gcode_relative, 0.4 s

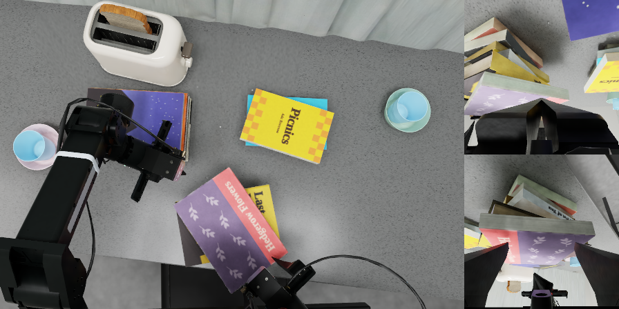R 135 -83 174, 44 42 -80, -67 74 2, 83. L 353 87 171, -29 -69 -67, 93 -38 -1, 0. Camera 310 -9 961, 10 -2 -99, -1 -100 2

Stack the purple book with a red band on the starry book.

T1 G91 G1 X-17.9 Y-7.8 Z-0.8 A-0.7 B0.2 C-3.2 S83.8
T2 G91 G1 X-9.4 Y-18.9 Z-0.7 A0.5 B-0.1 C-2.8 S0.0
